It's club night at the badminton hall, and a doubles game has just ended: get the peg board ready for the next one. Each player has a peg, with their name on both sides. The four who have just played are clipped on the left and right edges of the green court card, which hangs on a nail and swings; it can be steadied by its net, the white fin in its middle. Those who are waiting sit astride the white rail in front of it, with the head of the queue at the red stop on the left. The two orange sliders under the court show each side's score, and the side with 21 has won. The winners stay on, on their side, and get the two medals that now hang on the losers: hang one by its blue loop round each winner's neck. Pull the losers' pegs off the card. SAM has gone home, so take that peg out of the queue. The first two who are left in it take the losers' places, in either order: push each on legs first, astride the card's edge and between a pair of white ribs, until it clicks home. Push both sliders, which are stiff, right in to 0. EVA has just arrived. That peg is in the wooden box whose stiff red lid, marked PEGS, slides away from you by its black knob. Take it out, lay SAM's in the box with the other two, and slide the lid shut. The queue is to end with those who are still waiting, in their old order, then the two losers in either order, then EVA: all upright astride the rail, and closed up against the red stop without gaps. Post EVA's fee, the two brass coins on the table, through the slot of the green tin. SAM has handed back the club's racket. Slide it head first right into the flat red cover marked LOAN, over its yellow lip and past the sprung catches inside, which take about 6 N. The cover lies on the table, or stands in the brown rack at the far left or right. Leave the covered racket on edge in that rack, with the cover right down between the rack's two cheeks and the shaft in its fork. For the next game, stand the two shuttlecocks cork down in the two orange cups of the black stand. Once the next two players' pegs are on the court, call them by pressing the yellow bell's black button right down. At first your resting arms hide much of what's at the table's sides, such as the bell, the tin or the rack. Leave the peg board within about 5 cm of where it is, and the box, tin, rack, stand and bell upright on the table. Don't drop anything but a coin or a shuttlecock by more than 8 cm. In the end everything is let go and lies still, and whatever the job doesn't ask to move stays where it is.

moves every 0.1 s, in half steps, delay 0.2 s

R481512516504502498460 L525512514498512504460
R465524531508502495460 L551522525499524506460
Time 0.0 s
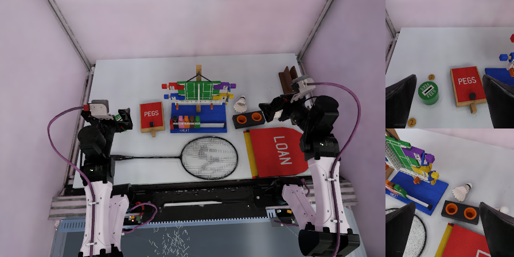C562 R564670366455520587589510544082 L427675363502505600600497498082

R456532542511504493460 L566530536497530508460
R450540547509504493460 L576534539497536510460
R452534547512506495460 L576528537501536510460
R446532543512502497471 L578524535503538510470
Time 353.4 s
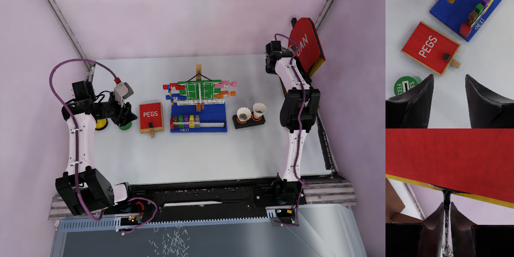C562 R622701411592536513537408488006 L439692368564557551562500422040

R505490493497504494495
R502492498
R500496498
hold
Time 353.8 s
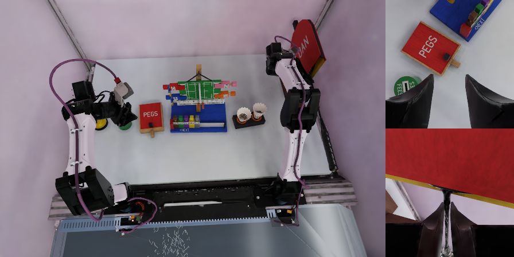C562 R624700409594532511533406490006 L439692368564557551562500422040

hold
R498502502
R498504502
R498504502
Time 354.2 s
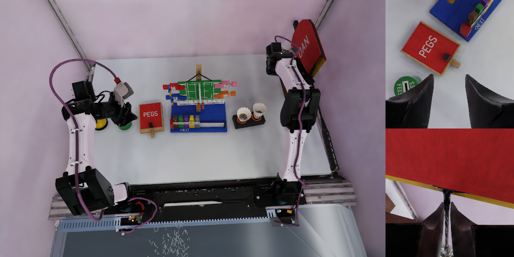C562 R624699409594531510532406489006 L439692368564557551562500422040

R498504502
R498504502
hold
hold
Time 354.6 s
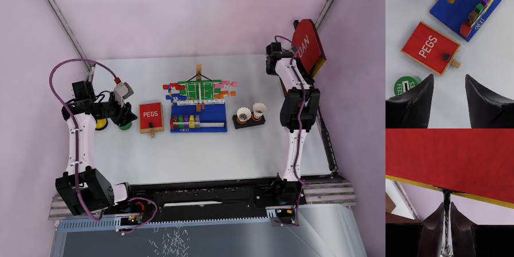C562 R624699409594531510532406489006 L439692368564557551562500422040

hold
R494514503
R488524503498500500495
R488524503
R490530503
R494524501496500498495
R494520501
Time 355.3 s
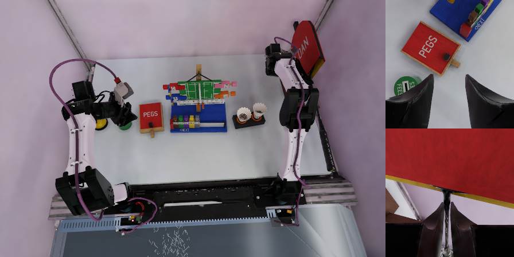C562 R624703409594532509532406490006 L439692368564557551562500422040

R496516500
R496520498
R496524498496498498495
R496530498494498499495
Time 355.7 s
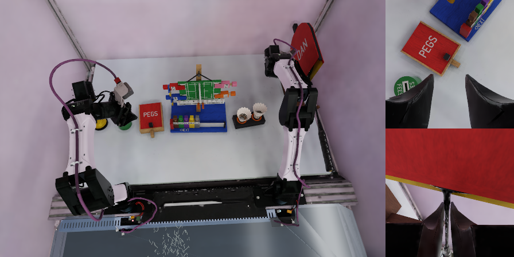C562 R624704409594532509533406490006 L439692368564557551562500422040

R496530498494498499495
R496524498
R496520498
R496518498494498499495
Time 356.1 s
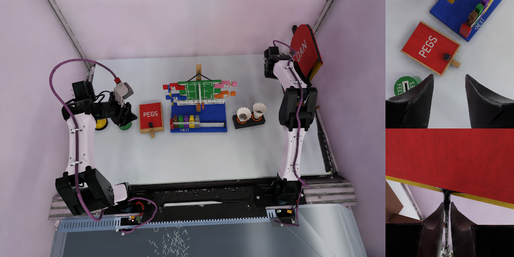C562 R624706409594532509533406490006 L439692368564557551562500422040

R496516496494498499495
R496516496494498499495
R496516496494498499495
R496514496494498499495
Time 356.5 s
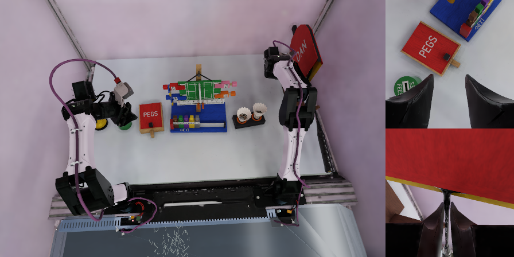C562 R624707409594532509533406490006 L439692368564557551562500422040

R496508498494498499495
hold
hold
hold
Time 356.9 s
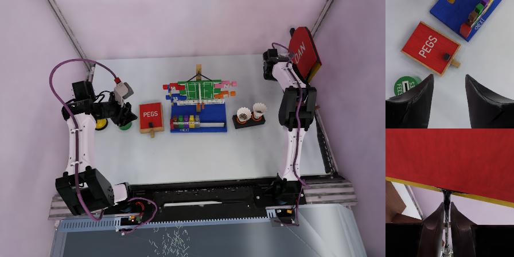C562 R623708409594532508532406492006 L439692368564557551562500422040

R498496500
R498494500
R498496500
R498496500
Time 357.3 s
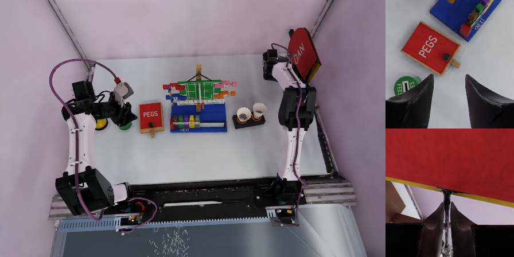C562 R623708409595532508532406494006 L439692368564557551562500422040

R500496500
R500496500
R500496500
R500494500
R500496500
R502508502498500500495
R502518502496500500495
R502520502
R504526502492500501495
R506530499492500501495
R508532499490500501495
R508526497492500501495
R508526499492502501495
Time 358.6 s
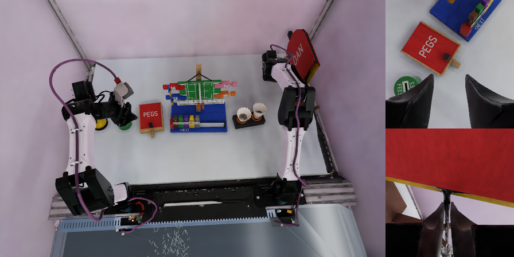C562 R623711409595532508532405496006 L439692368564557551562500422040

R508528499494502501495
R508528499494502501495
R508520499
R508512497
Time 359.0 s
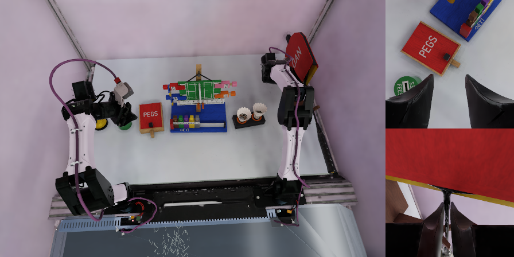C562 R623714409595532507532405499006 L439692368564557551562500422040

R508510497
R508510497
R508510499
R508510499
R506510499
R504508500
R502508500
R500508500
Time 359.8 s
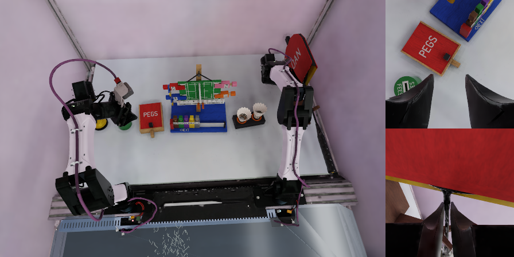C562 R623714409595531507531405499006 L439692368564557551562500422040

R500508500
R500508500
R500508500
R500508500
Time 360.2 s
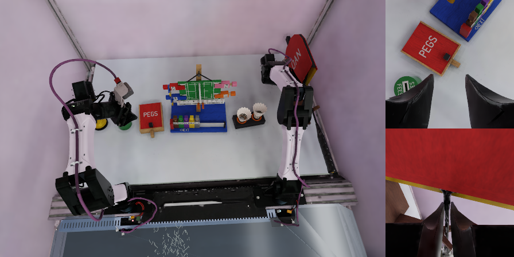C562 R623714409595531507531405500006 L439692368564557551562500422040

R500508500
R500508500
R500508500
R500506500
R500508500498500502529
R500506500500500502529
R500506500500500502526
hold
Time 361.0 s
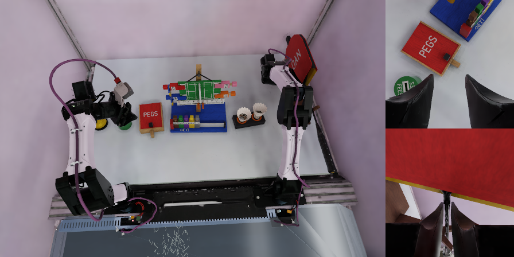C562 R623716409595531507531405501033 L439692368564557551562500422040

R500494498
R500494498
R500494498
R502492498
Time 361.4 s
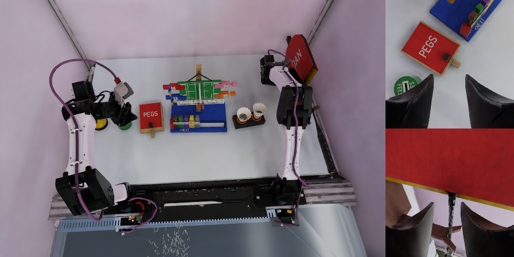C562 R623716409595531507531405500034 L439692368564557551562500422040

R500492498
R479484488498500500500
R458476476494502499500
R440468481496500498500
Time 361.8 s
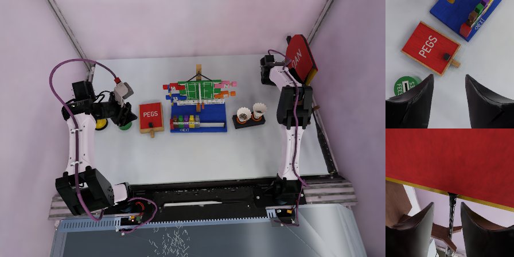C562 R623716408595532506532405500034 L439692368564557551562500422040

R427460497
R416460508502490498500
R414464506500488498500
R419454493496482498500
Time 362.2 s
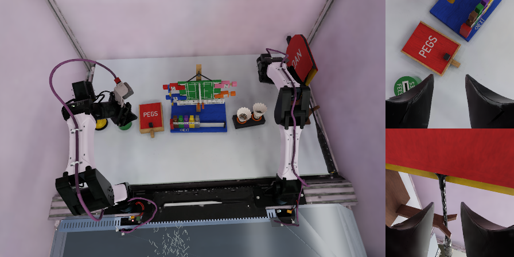C562 R615710408594532508532405496034 L439692368564557551562500422040

R421436495500480500500
R443446495500484500500
R465450493502490500500
R485460491
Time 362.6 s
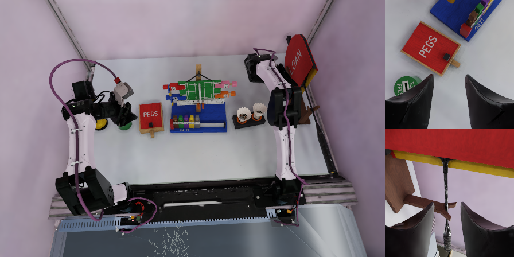C562 R605707409594532514532405499034 L439692368564557551562500422040

R493470493
R493476495
R493476495
R493476495
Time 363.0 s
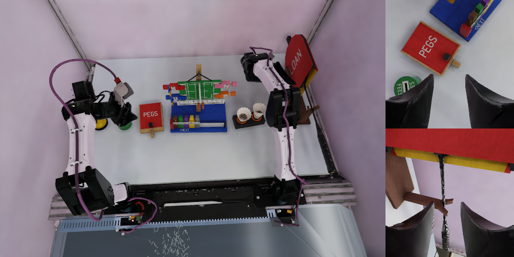C562 R604705408593532516532405500034 L439692368564557551562500422040

R494478497
R494482501
R494490503
R494496505
